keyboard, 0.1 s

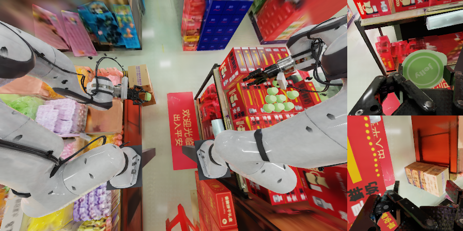R 529 612 401, -59 80 -6, -81 -59 6, 80. L -162 725 334, 89 44 7, 2 13 -99, 67. Camera 1094, 5 97 26, 100 -5 0

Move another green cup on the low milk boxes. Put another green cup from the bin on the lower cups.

R> a13 r1 k1 j2 x1 L> d14 r5 w3 k1 l2 x39
